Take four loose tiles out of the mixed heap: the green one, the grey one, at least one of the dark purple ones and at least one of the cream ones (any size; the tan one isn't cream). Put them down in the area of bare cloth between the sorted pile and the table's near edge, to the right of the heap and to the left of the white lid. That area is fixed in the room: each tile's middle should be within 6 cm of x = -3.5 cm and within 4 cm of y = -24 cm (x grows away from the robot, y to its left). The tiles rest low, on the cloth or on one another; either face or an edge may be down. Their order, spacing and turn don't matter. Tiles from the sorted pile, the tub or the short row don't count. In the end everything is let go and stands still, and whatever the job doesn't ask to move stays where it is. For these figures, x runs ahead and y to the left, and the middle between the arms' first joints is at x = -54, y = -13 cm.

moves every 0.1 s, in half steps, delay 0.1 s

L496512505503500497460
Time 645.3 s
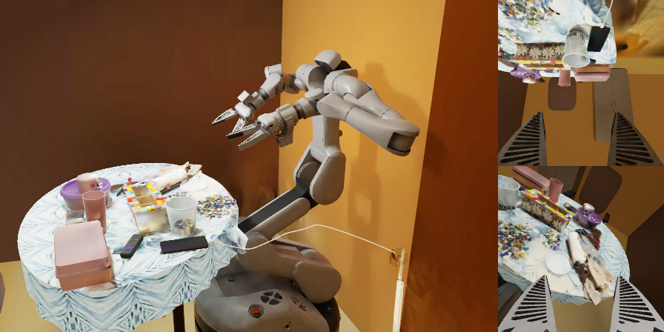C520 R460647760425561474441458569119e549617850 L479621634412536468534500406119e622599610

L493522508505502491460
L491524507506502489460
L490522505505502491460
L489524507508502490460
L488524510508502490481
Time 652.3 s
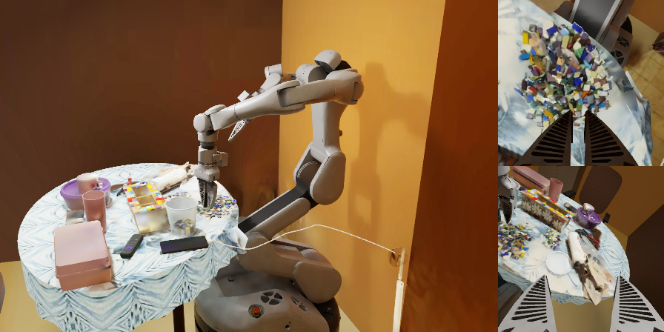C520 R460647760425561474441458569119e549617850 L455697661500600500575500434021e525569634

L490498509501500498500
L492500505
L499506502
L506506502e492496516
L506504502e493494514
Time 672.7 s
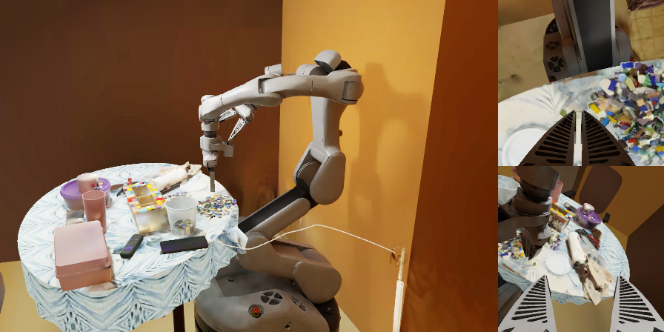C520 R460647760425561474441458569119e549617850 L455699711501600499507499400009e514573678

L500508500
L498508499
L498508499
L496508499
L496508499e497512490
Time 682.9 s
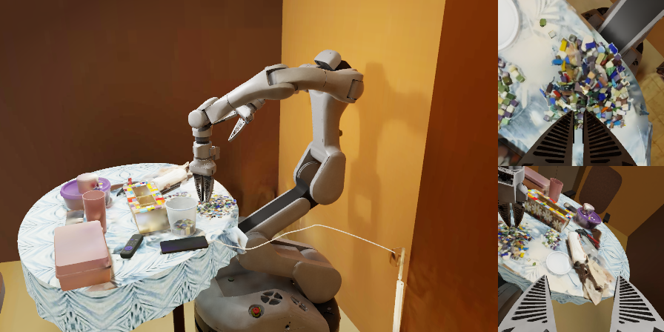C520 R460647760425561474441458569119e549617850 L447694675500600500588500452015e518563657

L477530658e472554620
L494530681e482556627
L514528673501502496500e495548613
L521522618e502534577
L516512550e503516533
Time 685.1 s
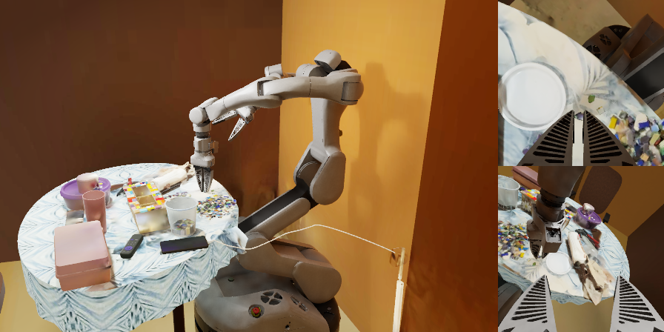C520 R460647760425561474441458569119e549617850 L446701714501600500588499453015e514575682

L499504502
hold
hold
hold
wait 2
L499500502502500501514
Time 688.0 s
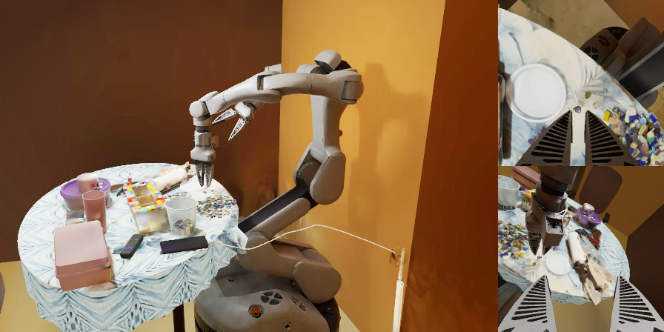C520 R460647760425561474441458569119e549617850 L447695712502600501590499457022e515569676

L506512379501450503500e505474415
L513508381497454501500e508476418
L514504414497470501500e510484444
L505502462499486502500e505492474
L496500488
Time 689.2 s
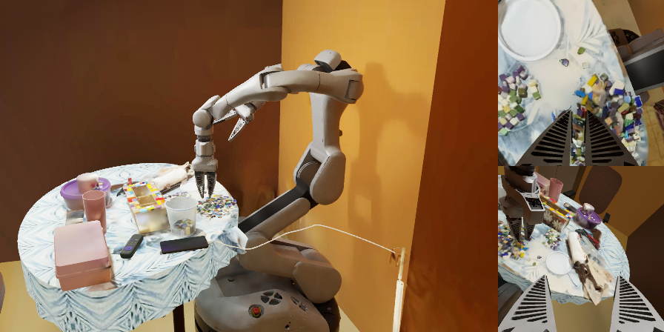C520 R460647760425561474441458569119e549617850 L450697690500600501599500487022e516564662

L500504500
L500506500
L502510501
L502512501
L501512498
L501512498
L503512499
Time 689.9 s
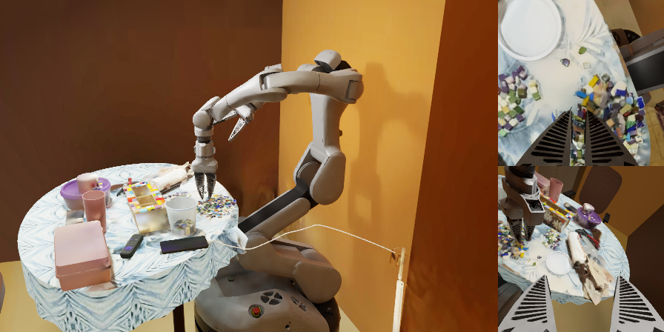C520 R460647760425561474441458569119e549617850 L449699690501600501599500488022e515565662

L502512501
L503512499
L501512498
L501512498
L500510500
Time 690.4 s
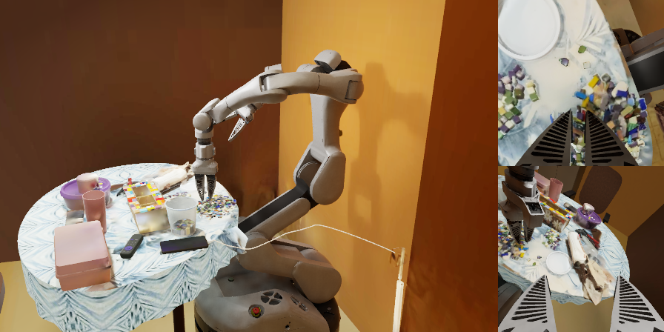C520 R460647760425561474441458569119e549617850 L450701690501600501599499488022e515566662

L500506500
L501504498
L499504497
L499504497
hold
hold
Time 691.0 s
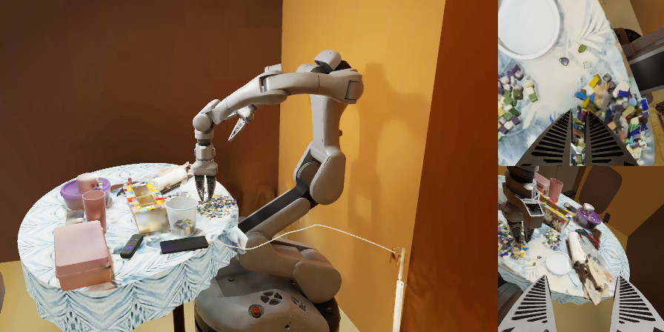C520 R460647760425561474441458569119e549617850 L450701690501600501599500488022e515567662

hold
L502500501500500500495
L502500501500500500495
L500500500500500500495
L501500498500500500495
L501500498500500500495
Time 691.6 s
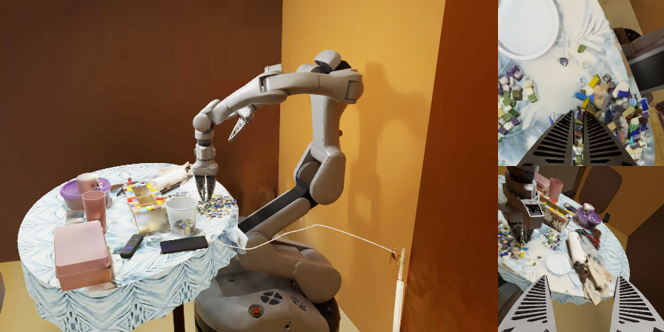C520 R460647760425561474441458569119e549617850 L450701690501600501599500487012e515567662

L500500500500500500495
L498500499500500500495
L500500500500500500495
L500500500500500500495
L502500501500500500495
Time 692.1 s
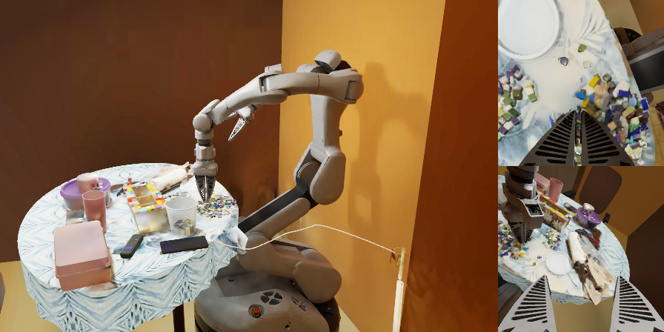C520 R460647760425561474441458569119e549617850 L450701690501600501599500487008e515567662

L500488500500500500508
L498476499
L498468499
L502466501
L504464501
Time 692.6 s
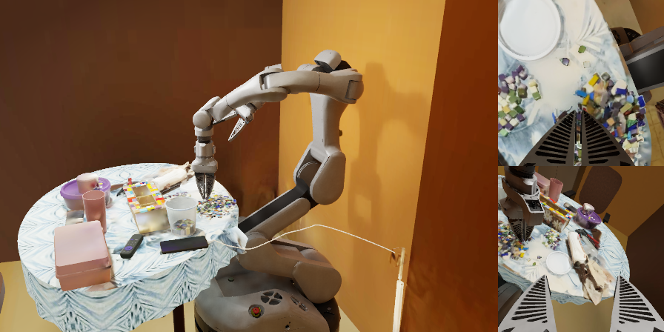C520 R460647760425561474441458569119e549617850 L449697689500600501599500487008e516564662

L504476501
L501490503
L503496503
L505496504
L505496504
L505496504
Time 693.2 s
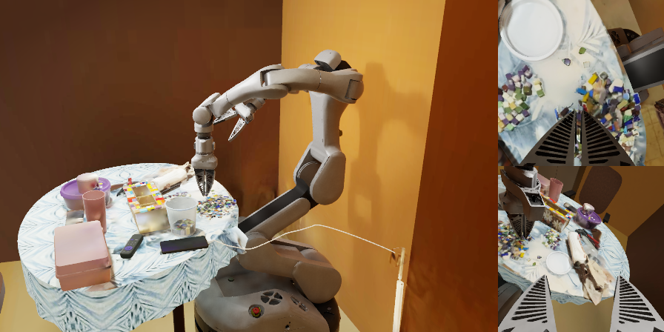C520 R460647760425561474441458569119e549617850 L449694689500600501599500487008e516562661

L503498503
hold
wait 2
L497506520e495510519
L488522568e487532559
L490536611e485550590
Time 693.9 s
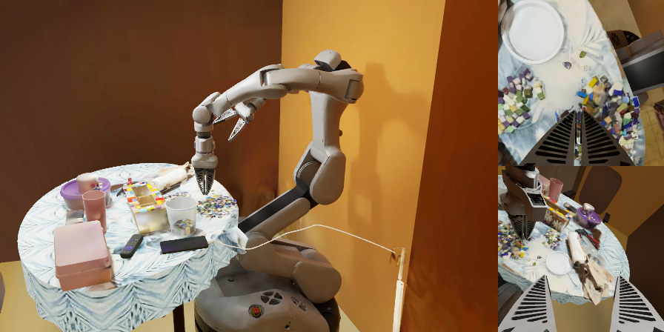C520 R460647760425561474441458569119e549617850 L448695694500600501599500488008e516564665

L503534603e490546579
L508520554e496526541
L505510515
L501504503
hold
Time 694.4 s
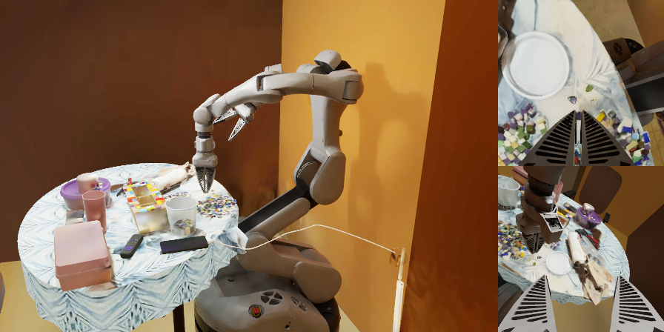C520 R460647760425561474441458569119e549617850 L448699708501600501599500487008e514569675

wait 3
L498504499
L498506499
L500508500
L501510498
L499510497
L495510496
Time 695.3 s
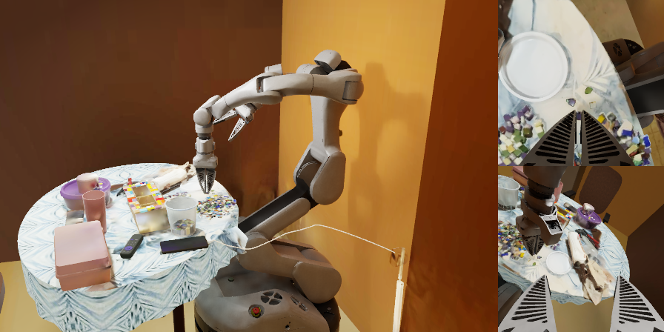C520 R460647760425561474441458569119e549617850 L449700708501600501599499488008e514570676

L494510498
L494506498
L494504498
L492502497
L492502497
L492502497
L494502498
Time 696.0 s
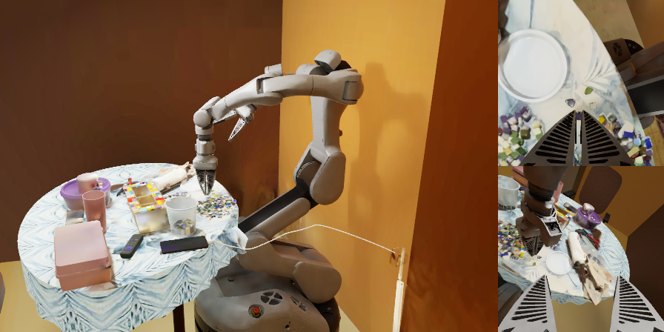C520 R460647760425561474441458569119e549617850 L449702708501600501599499488008e514571676

L496500499
hold
L498500499500502500515
L496500499500502500515
L501500498500500500509
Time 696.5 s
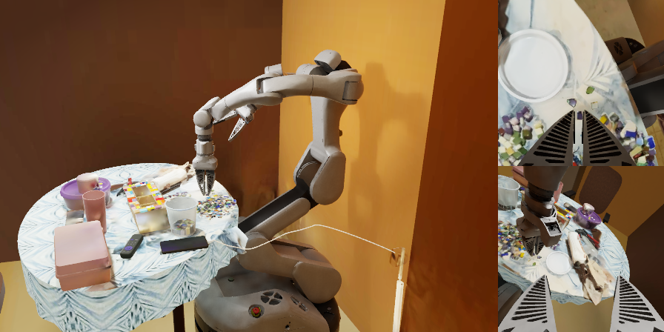C520 R460647760425561474441458569119e549617850 L447702708500600501599500487021e514571676

L506500500
hold
hold
L500488500
L500476500
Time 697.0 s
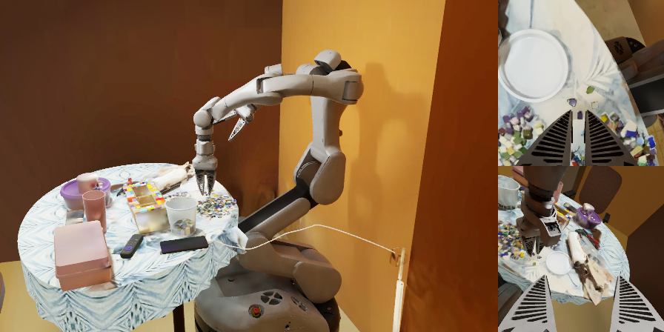C520 R460647760425561474441458569119e549617850 L448701707500600501599500486022e514570676

L502468501
L502466501
L500466500
L499466502
L499478502
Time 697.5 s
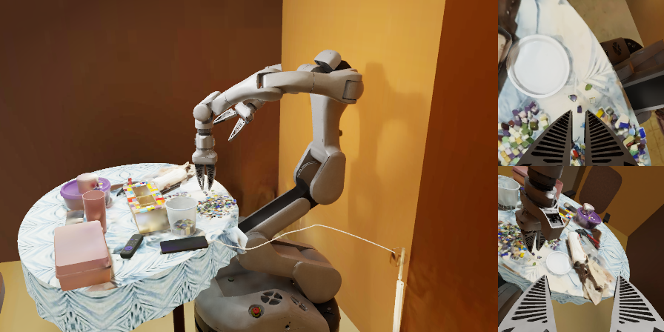C520 R460647760425561474441458569119e549617850 L448694707500600501599500486022e515566675

L499478502
L501472503
L501466503
L501466503
L499466502
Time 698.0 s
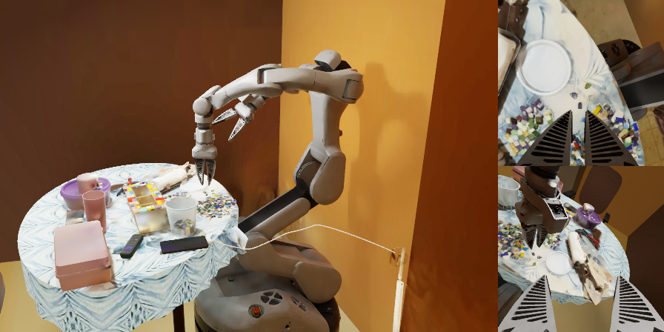C520 R460647760425561474441458569119e549617850 L448688707500600501599500487022e515562674

L500466500
L502478501
L501490503
L501496503e501496509
L501496503
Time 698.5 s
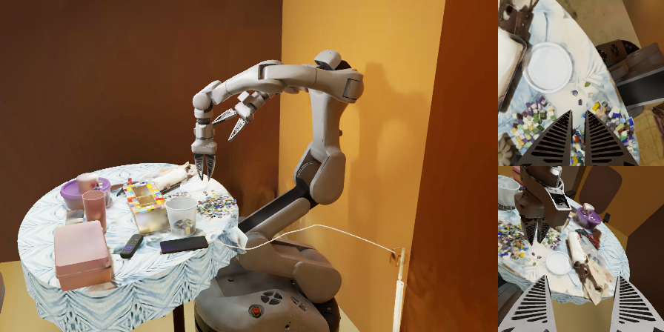C520 R460647760425561474441458569119e549617850 L449684707501600501599499487022e516559674

L494496504
L496498505
L496498505
hold
hold
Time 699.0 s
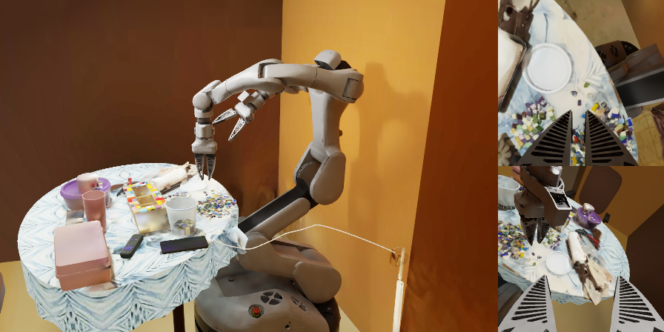C520 R460647760425561474441458569119e549617850 L448684708501600501599500487022e516559674

hold
hold
hold
hold
hold
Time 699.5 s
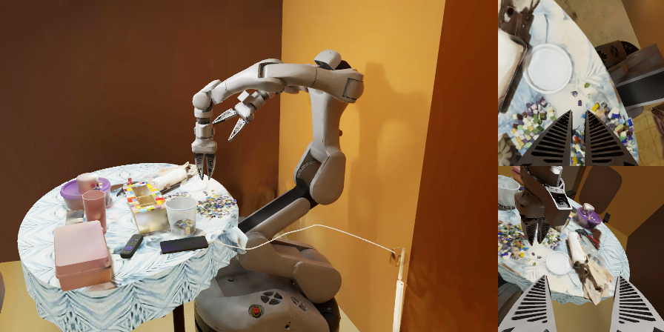C520 R460647760425561474441458569119e549617850 L448684708501600501599500487022e516559675

hold
hold
hold
hold
hold
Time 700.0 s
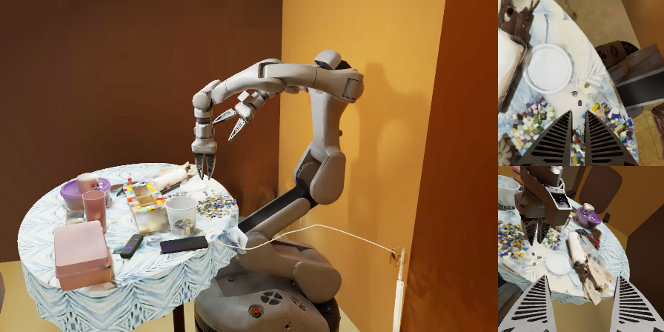C520 R460647760425561474441458569119e549617850 L448684708501600501599500487022e516559675

hold
hold
hold
hold
hold
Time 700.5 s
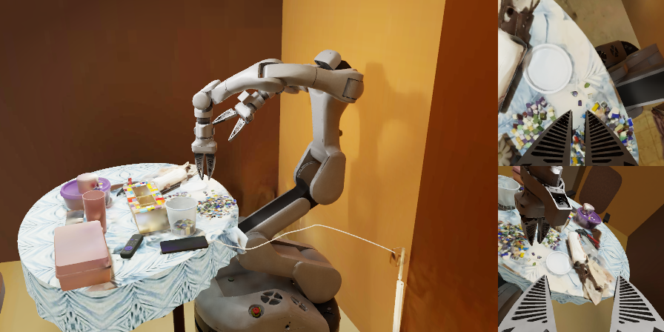C520 R460647760425561474441458569119e549617850 L448684708501600501599500487022e516559675

done
